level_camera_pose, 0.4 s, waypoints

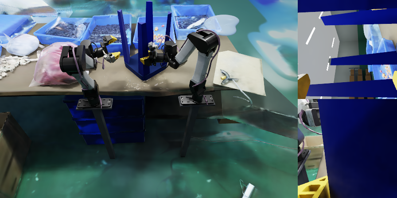R -50 637 970, -100 4 8, 8 -5 100, 36. L -203 573 997, 90 -10 42, 6 99 11, 94. Camera 1520, -1 72 69, 100 1 0
R488659493400504508508495600036 L449643499590490542506599511094

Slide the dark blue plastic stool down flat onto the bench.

R488659493400504509508494599077
